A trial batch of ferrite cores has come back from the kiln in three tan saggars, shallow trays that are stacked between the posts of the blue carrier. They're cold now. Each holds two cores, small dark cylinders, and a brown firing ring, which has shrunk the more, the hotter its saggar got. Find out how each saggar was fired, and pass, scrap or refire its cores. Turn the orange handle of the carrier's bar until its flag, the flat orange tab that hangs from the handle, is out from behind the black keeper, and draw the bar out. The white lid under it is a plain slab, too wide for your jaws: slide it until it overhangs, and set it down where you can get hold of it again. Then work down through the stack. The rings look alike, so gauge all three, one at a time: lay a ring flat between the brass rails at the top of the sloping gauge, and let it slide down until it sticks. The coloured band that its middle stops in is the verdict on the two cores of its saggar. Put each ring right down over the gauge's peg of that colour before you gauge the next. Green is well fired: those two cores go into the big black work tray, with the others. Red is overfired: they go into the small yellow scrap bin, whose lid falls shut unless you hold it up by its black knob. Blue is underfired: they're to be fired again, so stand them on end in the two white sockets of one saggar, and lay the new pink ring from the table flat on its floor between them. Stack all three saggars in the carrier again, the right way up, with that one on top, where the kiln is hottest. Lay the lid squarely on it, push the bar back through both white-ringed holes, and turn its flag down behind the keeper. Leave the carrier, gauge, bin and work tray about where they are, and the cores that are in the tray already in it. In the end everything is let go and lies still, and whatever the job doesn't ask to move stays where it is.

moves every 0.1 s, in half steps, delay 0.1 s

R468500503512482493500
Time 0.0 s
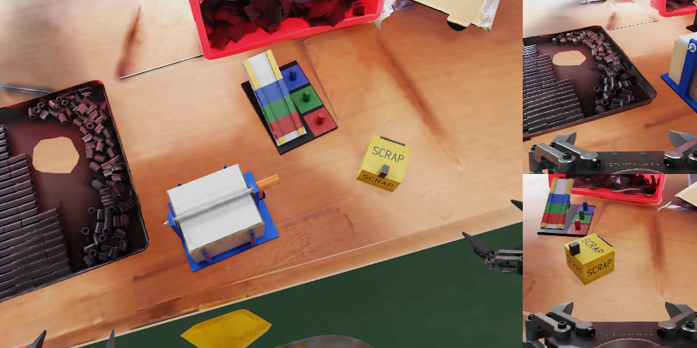C570 R594683299459559569585497553103e634634157 L429684253495560580600503503104e486649120

R434500505523464486500
R401504504535450481500
R386502505544444480500
R377504507548444481483
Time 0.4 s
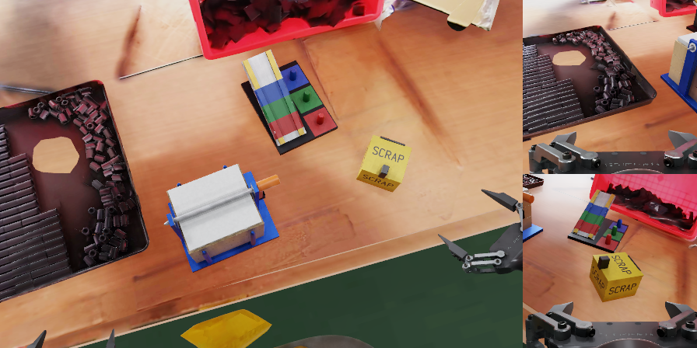C570 R576682301443548567561470573103e639635164 L429684253495560580600503503103e486649120

R378502509552446480483
R378502509558448482470
R380502510561452485479
R380504510563456485470
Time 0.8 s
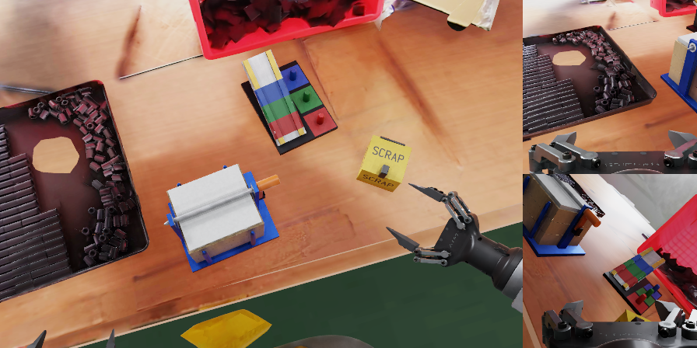C570 R550681303425530558526432569073e643643178 L429684253495560580600503503103e486649120

R379502512565458486480
R381500514566462490470
R382502519567466493479
R397504517560474495487e469556589
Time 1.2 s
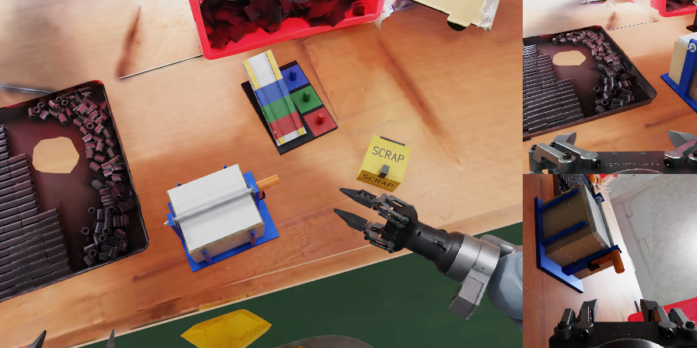C570 R526680305412512545503405531039e638657193 L429684253495560580600503503103e486649120

R411502517553480497500e487536592
R440508513539486497500
R459508513525490499500
R481506509511496499500e506502537
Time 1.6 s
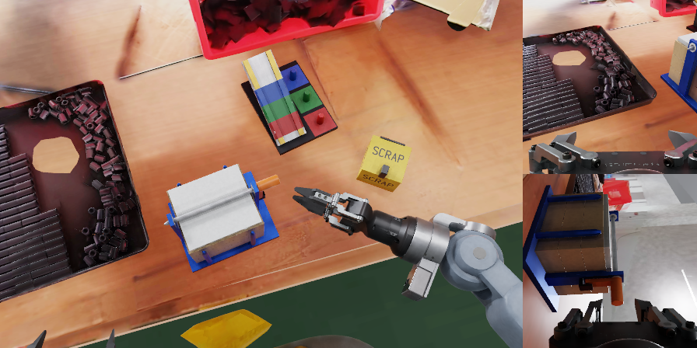C570 R512680307407500537500400501037e634664206 L429684253495560580600503503103e486649120

R493502504e514494523
hold
hold
hold
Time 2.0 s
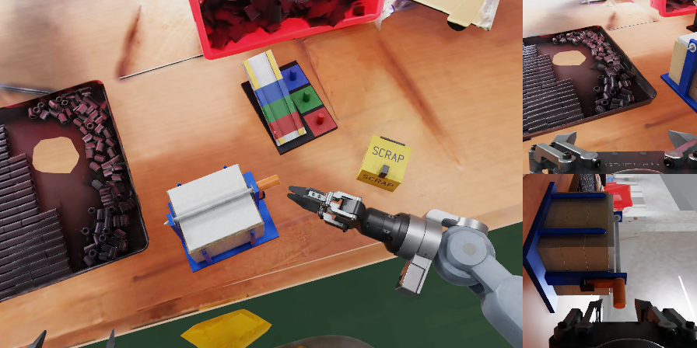C570 R511680308407500537500400500037e634665210 L429684253495560580600503503103e486649120

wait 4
R483500507
R466500515502502501500
R464500516
R469504514e495504536
R475504513e505498539
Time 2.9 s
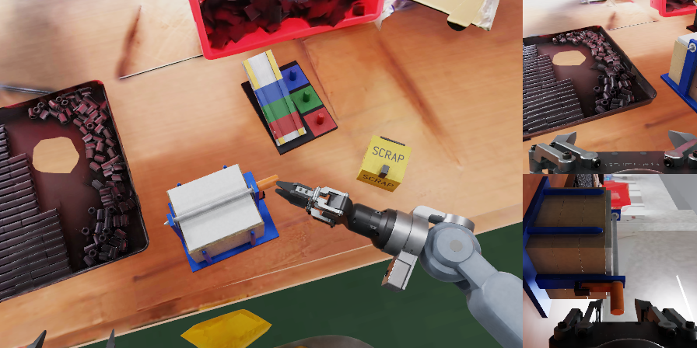C570 R504680311407499538501400499037e631667213 L429684253495560580600503503103e486649120

R478504510
R488504505500498500463
R495504503500500500463
R500504500498500499474
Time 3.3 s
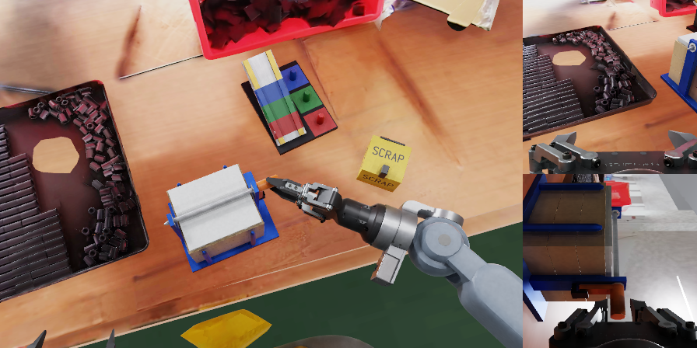C570 R502680312407499537500400499017e631667217 L429684253495560580600503503103e486649120

R500504500498500499484
R500502500500500500484
R500502500501500498484
hold
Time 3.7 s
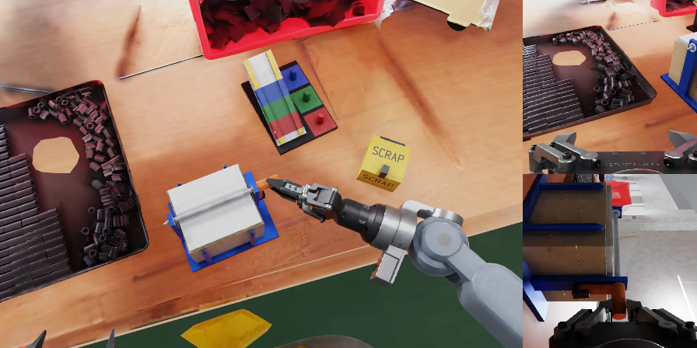C570 R502680312407500537500400499017e631667217 L429684253495560580600503503103e486649120

hold
hold
hold
R499502502480500492490
R499502502461500484490
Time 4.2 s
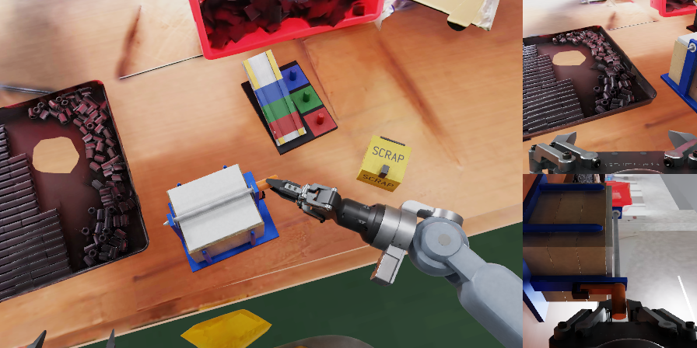C570 R501680312407504537498400506017e631667218 L429684253495560580600503503103e486649120

R499500502445500473490
R499500502434500470490
R524498509445500473490
R548498521464500481490
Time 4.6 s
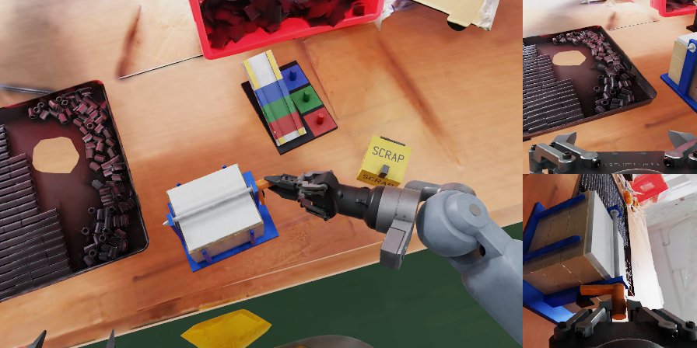C570 R502681312411535528481413546017e633665225 L429684253495560580600503503103e486649120

R580500539484500491490
R600500549
R613504555
R614504553
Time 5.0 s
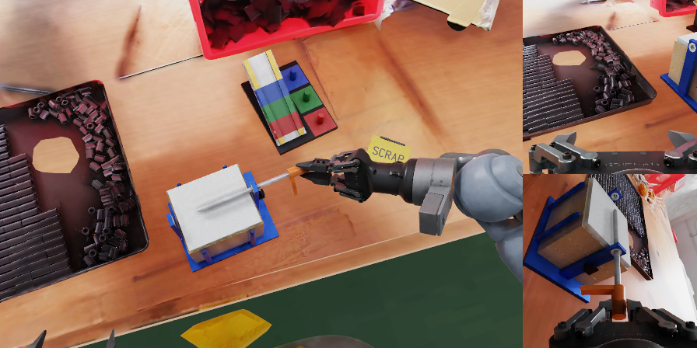C570 R520680320412540525477418551017e641658230 L429684253495560580600503503103e486649120

R605504548
R597504546
R571504534
R553504526
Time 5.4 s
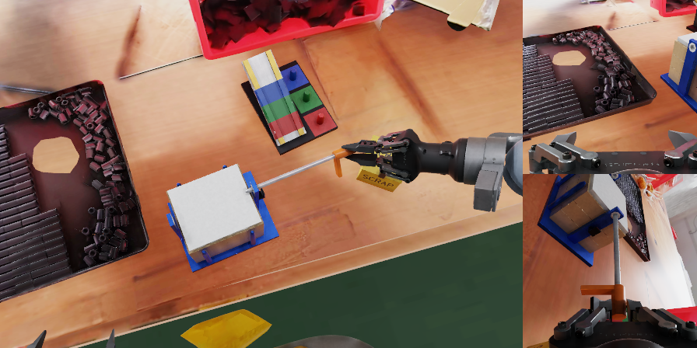C570 R539680329412541525476418551017e648652230 L429684253495560580600503503103e486649120

R526504512
R510502507
hold
hold
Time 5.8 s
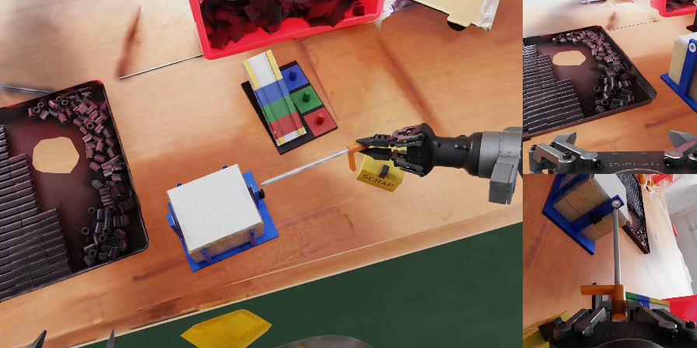C570 R542681330412541526477418552017e650648231 L429684253495560580600503503103e486649120

hold
R531494514485506500490
R561492527471512498490
R583484552462518493490
R584474561456520493490
R592496578452524492490
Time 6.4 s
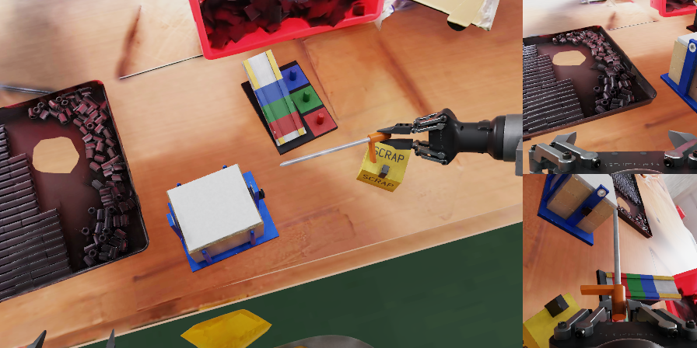C570 R553679336415548523481432571017e653643236 L429684253495560580600503503103e486649120

R597524586450528491490
R597554586448532491490
R594564585448534491490
R581580572450534491490
